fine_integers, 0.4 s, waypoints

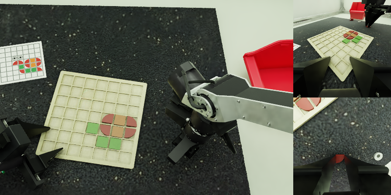R 223 -172 14, 0 0 -100, 69 -72 0, 23. L 239 132 14, 47 -66 -58, -83 -55 -5, 53. Camera 9 3 691, 44 -11 -89, -5 -99 10
22296,-17153,1445,29097,11749,4,2313,23874,13242,1425,21741,-12101,11563,5350

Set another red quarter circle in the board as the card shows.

22180,-17072,2546,29061,11843,-45,1620,22280,14490,-765,22735,-12002,10318,5236
